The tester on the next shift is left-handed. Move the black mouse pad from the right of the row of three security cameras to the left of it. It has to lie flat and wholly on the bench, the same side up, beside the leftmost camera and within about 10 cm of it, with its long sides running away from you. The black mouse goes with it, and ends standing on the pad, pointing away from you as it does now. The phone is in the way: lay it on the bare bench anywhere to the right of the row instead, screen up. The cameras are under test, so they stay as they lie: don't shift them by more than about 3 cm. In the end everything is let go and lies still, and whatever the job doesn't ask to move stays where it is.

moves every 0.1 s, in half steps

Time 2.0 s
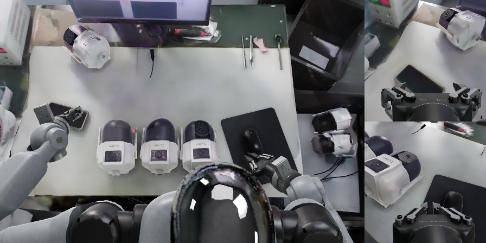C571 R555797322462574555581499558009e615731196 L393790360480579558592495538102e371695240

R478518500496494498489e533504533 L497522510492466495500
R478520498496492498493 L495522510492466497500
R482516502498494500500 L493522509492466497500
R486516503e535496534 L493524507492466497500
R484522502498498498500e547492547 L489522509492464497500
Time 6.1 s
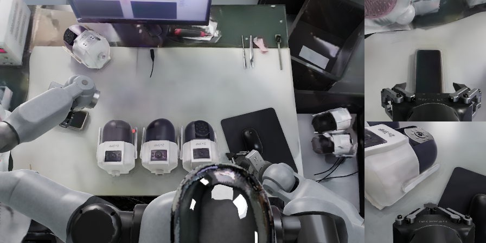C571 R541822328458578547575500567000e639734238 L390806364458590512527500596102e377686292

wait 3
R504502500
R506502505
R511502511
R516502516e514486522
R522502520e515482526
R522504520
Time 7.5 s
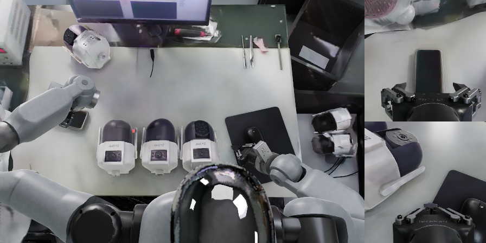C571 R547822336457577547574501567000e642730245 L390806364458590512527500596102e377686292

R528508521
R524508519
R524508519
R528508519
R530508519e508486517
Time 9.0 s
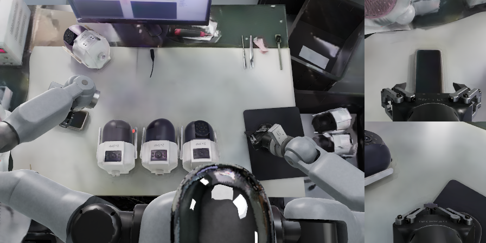C571 R561822350458578547574500567000e646724253 L390806364458590512527500596102e377686292

R515508512
R513508509
R513508507
R515508508
R515506508
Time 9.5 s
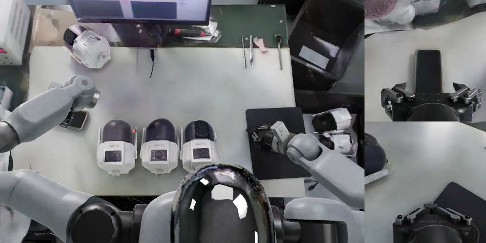C571 R562822352457577547574500567000e646724254 L390806364458590512527500596102e377686292

R517506508
R517504508e505490513
R514504505e505488513
R510506503
R504504498
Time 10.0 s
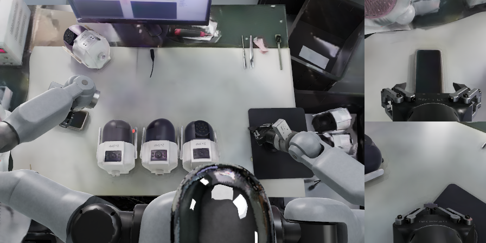C571 R564822354458578547574500567000e646723256 L390806364458590512527500596102e377686292

R504504498
R504504498
R500500500
hold
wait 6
R498482498502498500514
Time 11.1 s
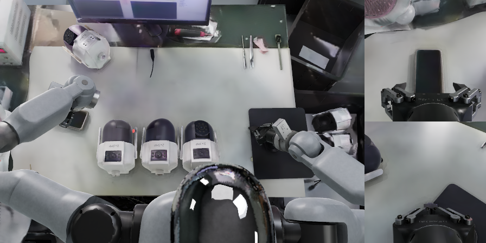C571 R564822354458578547574500567001e647721256 L390806364458590512527500596102e377686292

R498462498504498498506
R500428496508498497505
R499406494510496497500
R514418481517492492505
R527436471523490488505
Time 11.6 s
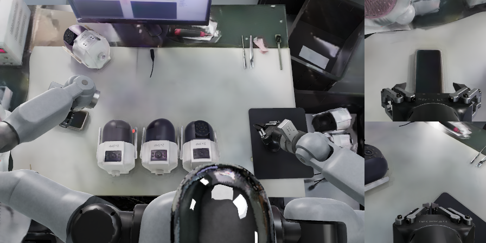C571 R568806352461575553572489568006e651707253 L390806364458590512527500596102e377686292

R547464451530488483508
R561482438534486481506
R568498425530486479509
R570498427530486479506
R567496430532488481508
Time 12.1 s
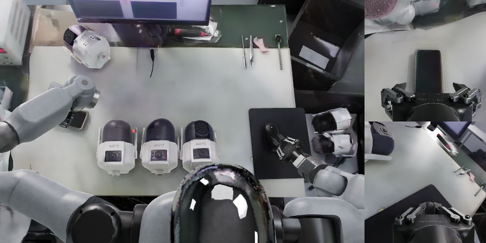C571 R582800340466563570561458567016e654683252 L390806364458590512527500596102e377686292

R571502431530488481506
R571504433528488481508
R571502437528490481506
R569502437528490481508
R571502437528488481506
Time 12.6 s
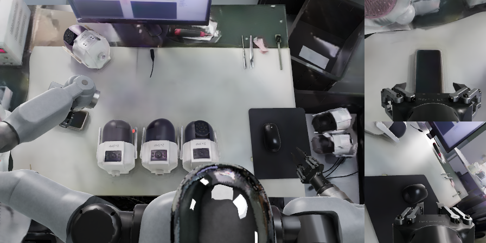C571 R601798324468544584542427554028e653679254 L390806364458590512527500596102e377686292

R573502437530488481508
R577502435532488479506
R573512435532488479509
R571522439534488477507
R555534449532490479507
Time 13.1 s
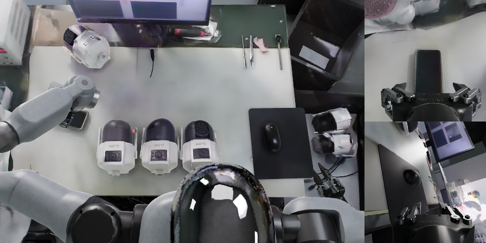C571 R616798311465524590524409533039e654690251 L390806364458590512527500596102e377686292

R545542456528490481500
R529542469522492484500
R522540478515494487500e483564452
R512538485515496489500e476562435
R515540487515498489500
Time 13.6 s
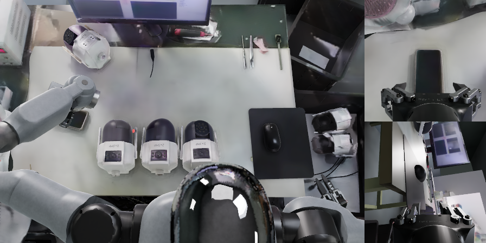C571 R622808303460510591509401515042e649710238 L390806364458590512527500596102e377686292

R511546487515498491500
R511546491515496491500
R513540495513498491500
R514534497511502493500
R512524499509502495500e443558444
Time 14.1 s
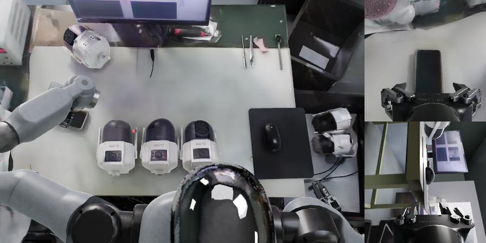C571 R621818300456503590502400504042e637727222 L390806364458590512527500596102e377686292

R512520499506502497500
R514512501506502497500
R512510501
R514504503
R510502503
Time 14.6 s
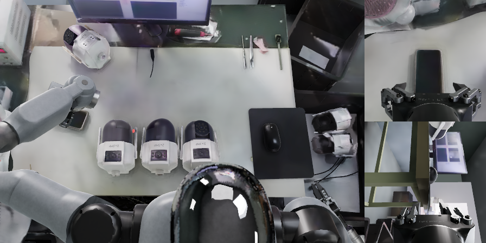C571 R623822299456501590500400501042e626737214 L390806364458590512527500596102e377686292

R504500502e481512490
Re485510490
R508498503
R504500500
hold
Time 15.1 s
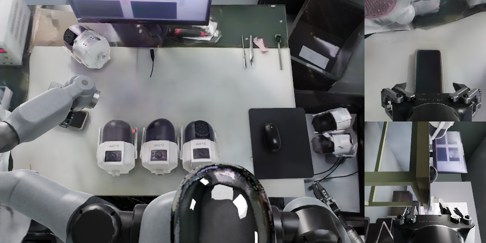C571 R623822299456501590500400501042e625738213 L390806364458590512527500596102e377686292

hold
hold
hold
hold
R497500510 L494512503
